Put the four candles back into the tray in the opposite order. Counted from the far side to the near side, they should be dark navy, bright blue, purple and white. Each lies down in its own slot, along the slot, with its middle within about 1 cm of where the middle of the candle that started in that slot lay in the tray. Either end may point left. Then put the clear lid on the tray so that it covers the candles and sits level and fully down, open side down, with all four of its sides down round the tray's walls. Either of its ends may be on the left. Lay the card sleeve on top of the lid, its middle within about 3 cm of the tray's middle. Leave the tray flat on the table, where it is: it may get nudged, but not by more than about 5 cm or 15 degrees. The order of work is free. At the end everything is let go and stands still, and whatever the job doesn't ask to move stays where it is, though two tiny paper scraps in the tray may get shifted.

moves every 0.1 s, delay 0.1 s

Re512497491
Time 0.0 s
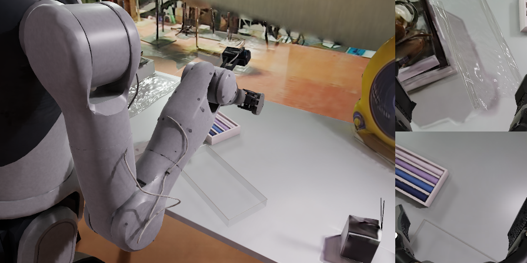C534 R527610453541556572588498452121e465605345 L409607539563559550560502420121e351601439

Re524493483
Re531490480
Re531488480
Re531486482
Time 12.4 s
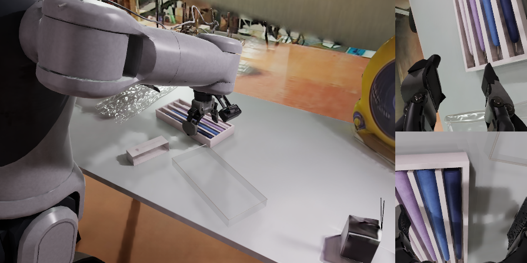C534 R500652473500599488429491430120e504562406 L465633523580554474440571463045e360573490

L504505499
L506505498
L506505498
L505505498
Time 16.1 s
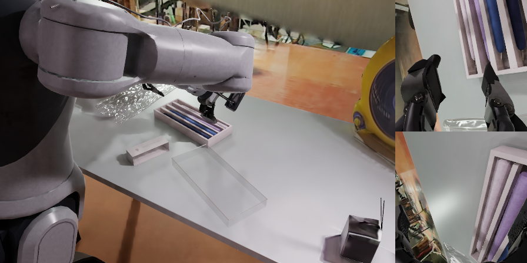C534 R518641495551575542451565442121e510559400 L469637522580555477441572464045e363575488

R507499503504500496500
R505499502502500497500
R502503500
R501505500
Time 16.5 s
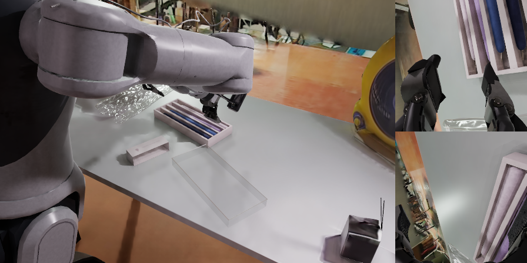C534 R521640496555571545454570445121e510560400 L469637522580555477441572464045e363575488

R499507500
R499505501
R499502501
hold
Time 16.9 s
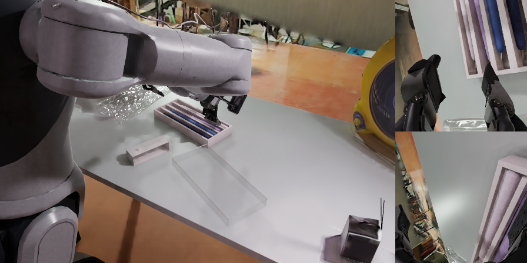C534 R521643496555571545454570445121e510560400 L469637522580555477441572464045e363575488

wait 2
R493498492497501505500
R487496483493501510500
R486497479490501513500
R489501479489502513500
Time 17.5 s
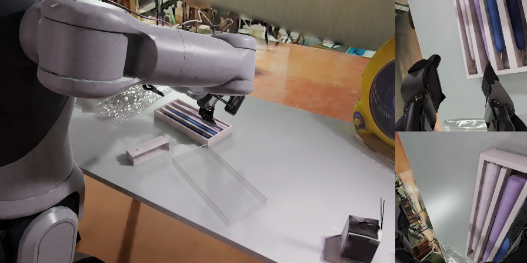C534 R516643490546581537446559439121e511559398 L469637522580555477441572464045e363575488

R490504479488502514500
R489505479488502514500
R491504480488502514500
R492505481488502514500
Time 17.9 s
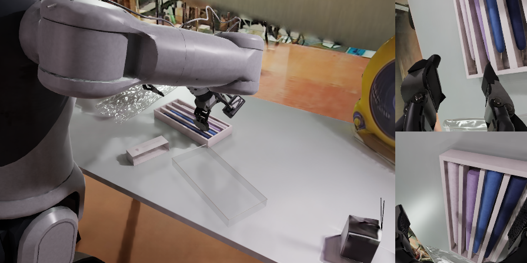C534 R510646482530593523436538433121e513558397 L469637522580555477441572464045e363575488

R494505483488502514500
R494505483488501514500
R494505484488501514500
R492506484488501515500
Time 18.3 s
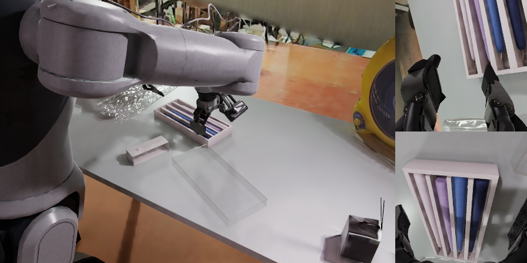C534 R507648474510599505430511429121e513558397 L469637522580555477441572464045e363575488

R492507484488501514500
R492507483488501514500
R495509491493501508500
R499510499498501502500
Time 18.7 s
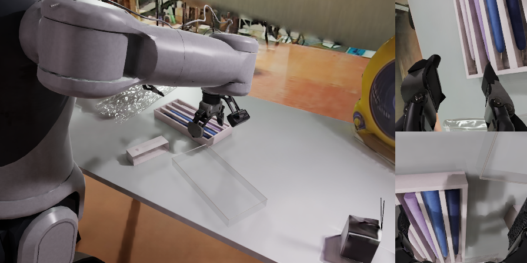C534 R503651467490599489430486430121e511559400 L469637522580555477441572464045e363575488

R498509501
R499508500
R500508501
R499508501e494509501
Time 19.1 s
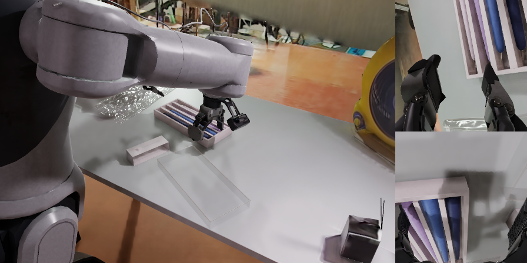C534 R503654468489599489430484430121e508561401 L469637522580555477441572464045e363575488

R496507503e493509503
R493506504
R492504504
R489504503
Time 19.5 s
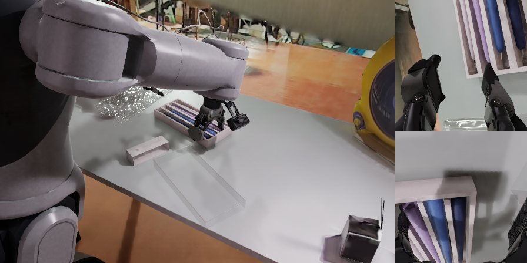C534 R504656470491599489429486431121e506563403 L469637522580555477441572464045e363575488

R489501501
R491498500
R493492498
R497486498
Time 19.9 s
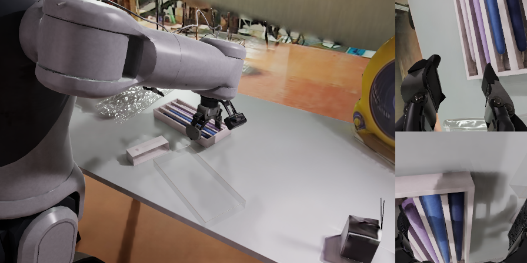C534 R501655470490599488430485431122e506563403 L469637522580555477441572464045e363575488

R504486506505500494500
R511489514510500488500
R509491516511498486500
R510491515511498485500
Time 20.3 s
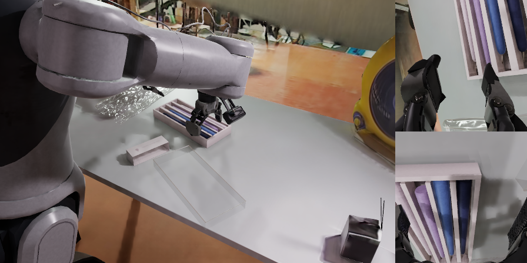C534 R504651474504600499429502430121e509561400 L469637522580555477441572464045e363575488

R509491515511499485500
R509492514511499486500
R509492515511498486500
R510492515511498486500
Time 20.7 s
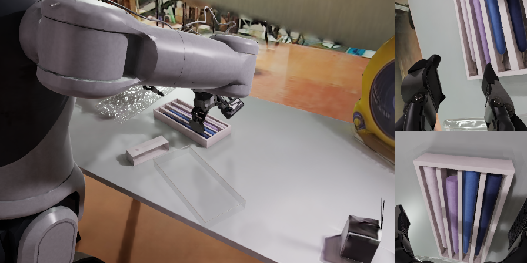C534 R508647481525596515433528431121e511560399 L469637522580555477441572464045e363575488

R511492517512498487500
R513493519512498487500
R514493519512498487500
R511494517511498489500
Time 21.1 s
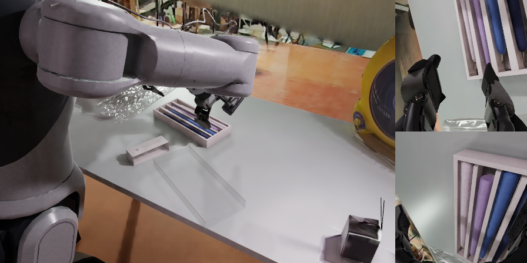C534 R514644488541586529441550436121e511560399 L469637522580555477441572464045e363575488

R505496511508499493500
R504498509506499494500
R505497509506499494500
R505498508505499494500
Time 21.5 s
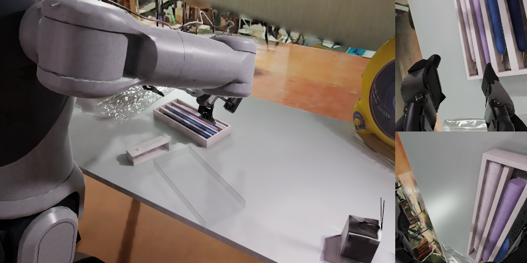C534 R517641493550577540449564442121e510561399 L469637522580555477441572464045e363575488

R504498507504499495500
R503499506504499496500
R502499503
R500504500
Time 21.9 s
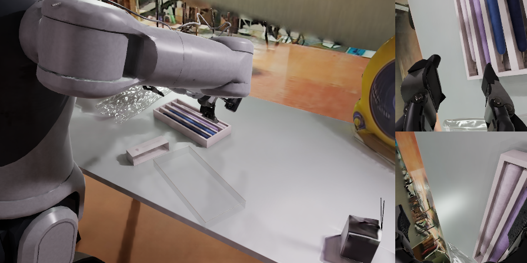C534 R519641496555570545454571446121e509561400 L469637522580555477441572464045e363575488

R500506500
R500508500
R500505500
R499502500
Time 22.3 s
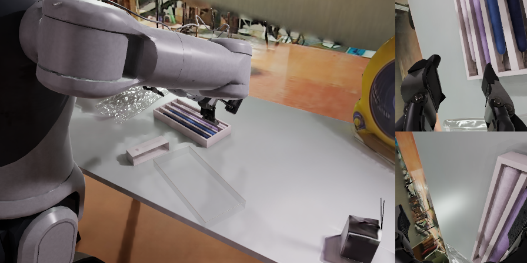C534 R519643496555570545454571446121e509562400 L469637522580555477441572464045e363575488

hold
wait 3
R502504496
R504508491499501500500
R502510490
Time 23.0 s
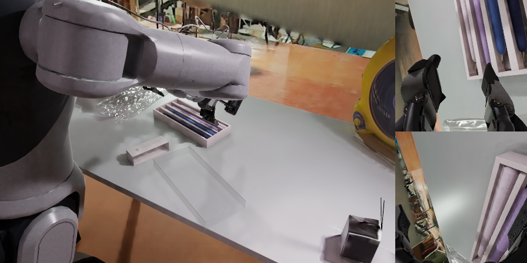C534 R519643495555570545454571446121e509563400 L469637522580555477441572464045e363575488

R499510492
R497511492
R496513491
R495514491
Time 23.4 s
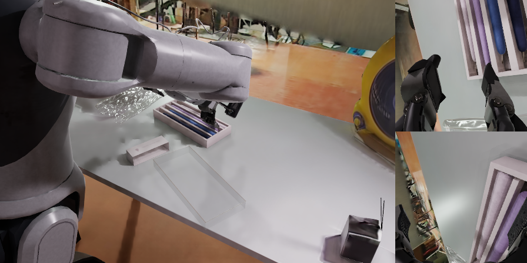C534 R520644494556569546455572447120e509564399 L469637522580555477441572464045e363575488

R496513490
R497513488
R498514488497499502500
R500514487497500501500
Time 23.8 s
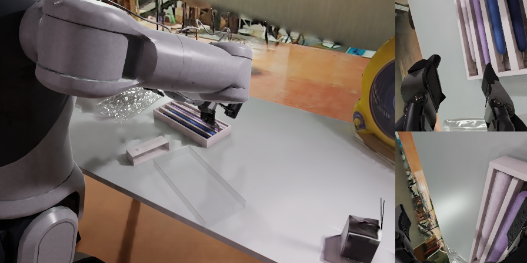C534 R519644494556569547455572448119e509564399 L469637522580555477441572464045e363575488

R500514486497500501500
R501515485497500501500
R501515486496500501500
R501515486496500501500
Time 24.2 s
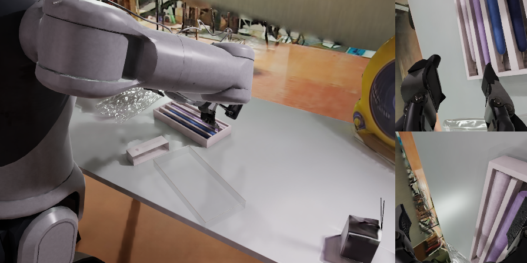C534 R519644494555568548454573449119e510564398 L469637522580555477441572464045e363575488

R501515487496501500500
R501514487496501500500
R501514487496501500500
R501514487496500501500
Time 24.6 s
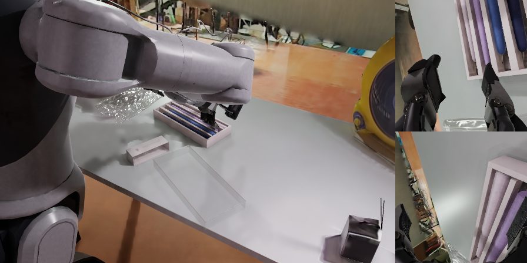C534 R519644494555568548454573449119e510564397 L469637522580555477441572464045e363575488

R501514487496500501500
R501514487496501500500
R501514487496501500500
R501514487496501500500
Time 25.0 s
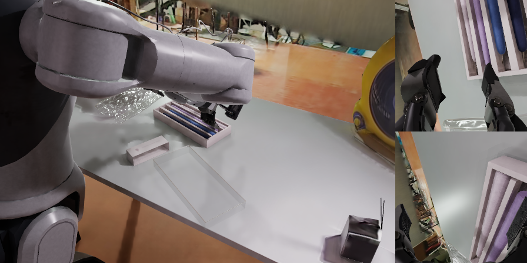C534 R519644494555568548454573449119e510564397 L469637522580555477441572464045e363575488

R501514487496500500500
R501514487496500500500
R503515485496501501500
R505515483496501501500
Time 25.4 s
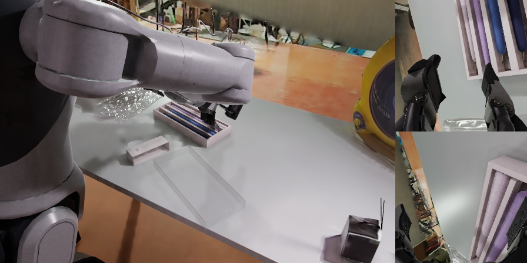C534 R519644494555568548455573449119e510564397 L469637522580555477441572464045e363575488

R504514484495501500500
R504514484495501500500
R503514485495501500500
R503514486496501500500
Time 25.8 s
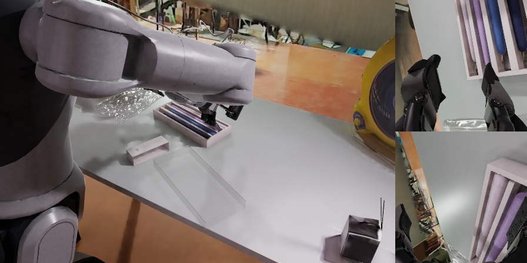C534 R520644493555568548454573449118e511564397 L469637522580555477441572464045e363575488

R503514486496501500500
R503514487496501500500
R503514487496501500500
R502514487496501500500
R503515486496501500500
R504515485496501500500
R505515484496501500500
R505515483495500500500
R506515483495501500500
R506515483495501500500
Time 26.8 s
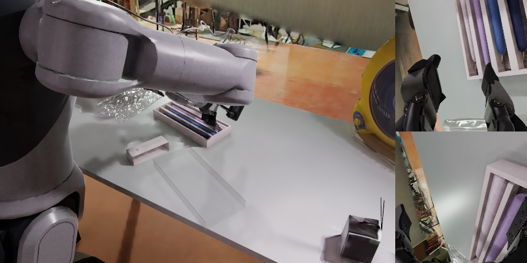C534 R520644493555568548455573449119e511564396 L469637522580555477441572464045e363575488

R506515483496501500500
R506515483496501500500
R505515484495501500500
R504515485495501500500
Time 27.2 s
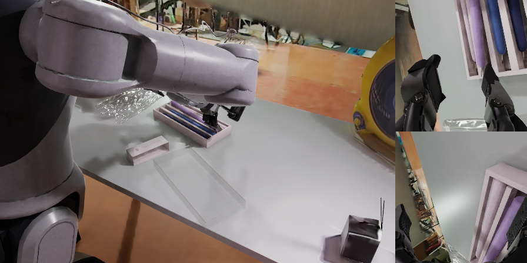C534 R521644492555568548454573449119e512563395 L469637522580555477441572464045e363575488

R504515485495501500500
R504515485496501500500
R504515485496501500500
R503515485495501500500
R503515485495501500500
R503515485495501500500
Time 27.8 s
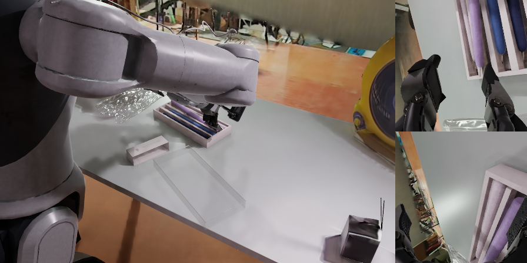C534 R521644492555568548454573449119e512563395 L469637522580555477441572464045e363575488

R503515486496501500500
R503515486496501500500
R502515486496500501500
R502515486495500501500
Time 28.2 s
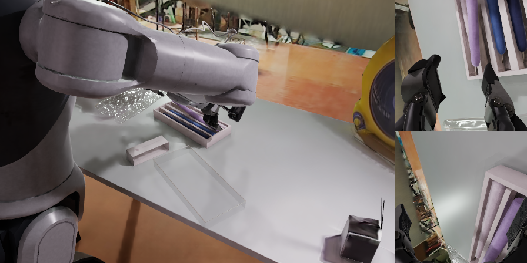C534 R521644491555568548454573449119e512563395 L469637522580555477441572464045e363575488

R503515486495501500500
R502515486496501500500
R501514487496501500500
R500514488496500501500
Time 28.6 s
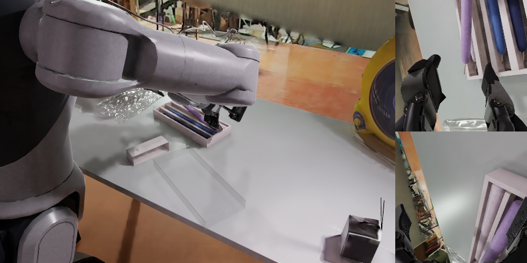C534 R522645491555568548454573448119e512563395 L469637522580555477441572464045e363575488

R500514488496500501500
R500514488496500501500 L504504497499502500500
R500514488496500501500 L508509495497504500500
R500514488496500501500 L515515493498503500500
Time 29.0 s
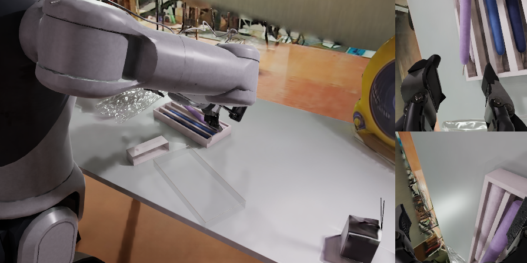C534 R522645491555568548455573448119e512563395 L469638522580555475440571464045e365575488

R500514488496500501500 L519518494
R500514488496501501500 L515514494500501501465
R500514488496501501500 L510508496500500501465
R500514488496501501500 L504503500500500500476
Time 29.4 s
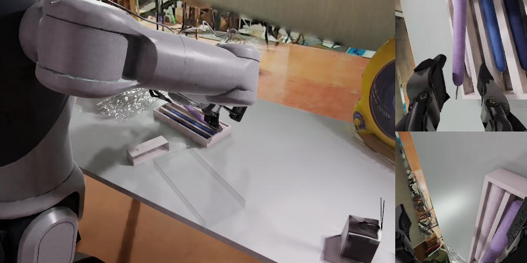C534 R522645491555569548454572448119e512563395 L475644519579555473439571464016e375574486

R499514488496500500500 L501501500500500500494
R498508494496500500500
R496502501496500501500
R494496504497500501460
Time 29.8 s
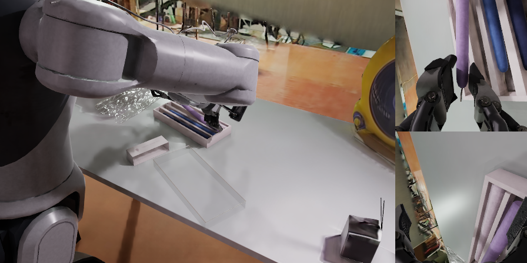C534 R522645491555569546454572447119e512563395 L476644520579555473439571464013e376574486

R492490507499500501460
R480493507500500507460
R469499505500500514460
R463503502499500516463
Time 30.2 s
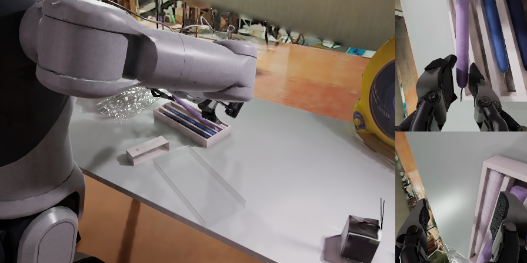C534 R517644492550574544449567446070e511562397 L476644519579555473439571464013e376574486

R464504501499500516477
R467507510499499515492
R470510518499499514500
R478508516499499510500
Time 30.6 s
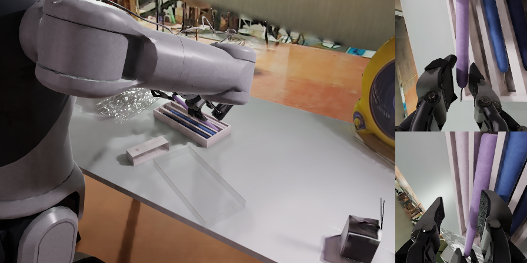C534 R503646495533584544436554444041e509564398 L476644519579555473439571464013e376574486

R477508516499499510500
R473509519499499512500e483511511
R477507517500499510500e484510510
R485507511500500506460
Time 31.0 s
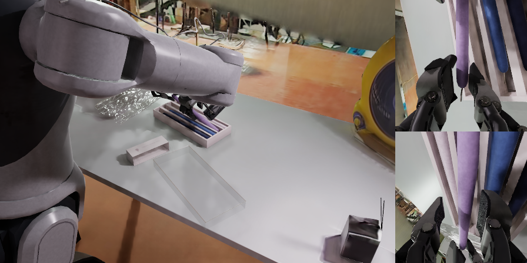C534 R493650502519588543430543443041e504567403 L476644519579555473439571464013e376574486

R491509507500500502460
R494505505500500501473
R495502501500500501484
R496502500500500501484 L502498498499501499532
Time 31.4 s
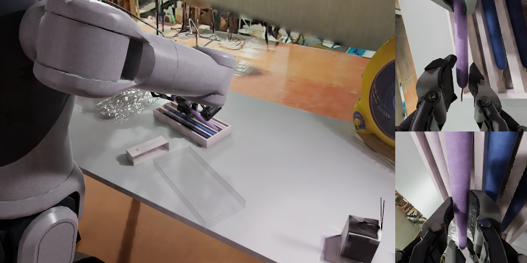C534 R491652505517589543429541443017e500568405 L475645520579556474439570464013e376574486

R497502499499500501484 L502497498499501499532
R500497497495500496490 L496495503501500500523
R503492495491500491490 L490492506501499500506
R502491498493499492490 L485489507
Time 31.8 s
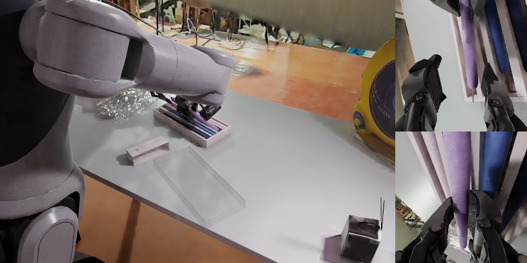C534 R491652503520590538430541441017e499568406 L475643519579554472439571465044e375574487

R500492501496499495490 L484488506
R502495499497500497490 L486489506
R501496499497500498490 L489492506
R501497499498500498490 L491494505
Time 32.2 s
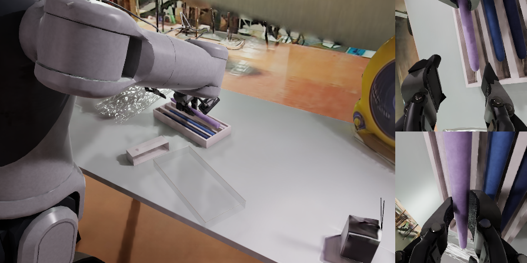C534 R492650503527591532433541438017e497566410 L470638521579554473439571464045e367574489

R501497500498500498490 L492495505
R501497500 L493496505
R501497501499500498490 L493496504
R501498500 L493496504
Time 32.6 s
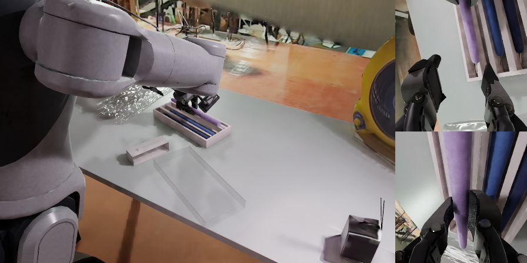C534 R492649502529591530434542437017e496565411 L468636522579554473439571464045e364573489

R500498500498499499490 L493497504
R501498500 L495498504
R501498501 L497500503
L498501503
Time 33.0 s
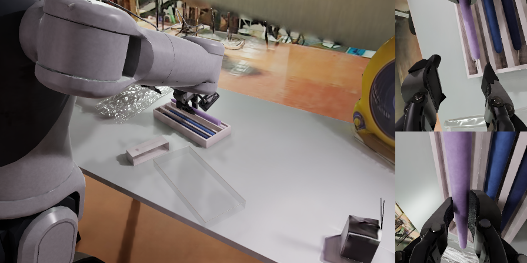C534 R492649502529591529435541436017e495565411 L466634522579554473439571464045e362573490

L498501503
L498501503
L498501503
L499501503
L499500502
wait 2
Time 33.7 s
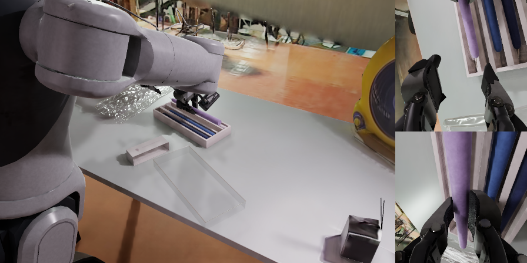C534 R493648502529591529435541436017e496565411 L466634523579554473439571464045e362573490

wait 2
R486500494499495500490
R472500488497489501490
R470501488497488502490
R472500487497489502490
R470500486496488501490
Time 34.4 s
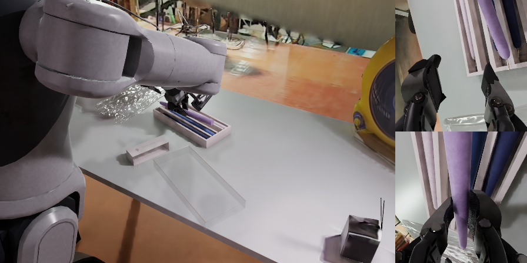C534 R483648499524593529443538427017e497565410 L466634523579555473439571464045e362573490

R472500488497489501490
R471500488497489502490
R468500486496487502490
R472501488497489501490
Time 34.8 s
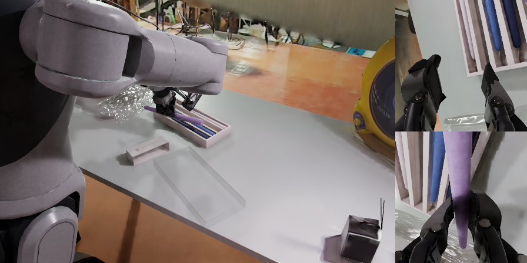C534 R469648493516595527458532415017e497564410 L466634523579555473439571464045e362573490

R472500488497489501490
R467500486496487502490
R470500488497489502490
R470500488497489502490e494505501
